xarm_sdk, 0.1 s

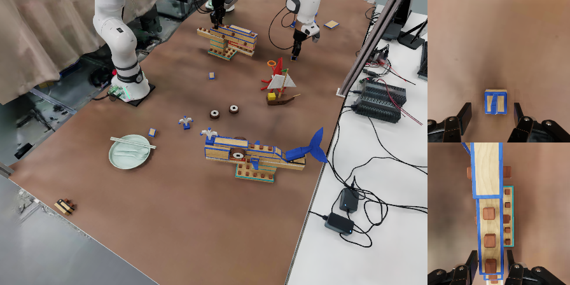R 213 19 173, 0 0 -100, -5 -100 0, 42. L 657 163 31, -1 2 -100, 31 -95 -2, 59. Camera 838 -1160 901, -28 50 -82, 88 48 -1
right.set_servo_cartesian([212.9, 18.7, 173.2, -179.9, -0.1, -2.6])
right.set_gripper_position(405)
left.set_servo_cartesian([656.7, 162.8, 30.7, -178.7, 0.3, 18.0])
left.set_gripper_position(570)

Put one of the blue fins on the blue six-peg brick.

right.set_servo_cartesian([212.8, 18.6, 173.2, -179.9, -0.1, -2.6])
right.set_gripper_position(409)
left.set_servo_cartesian([661.2, 161.1, 20.0, -180.0, 0.0, 18.4])
left.set_gripper_position(571)
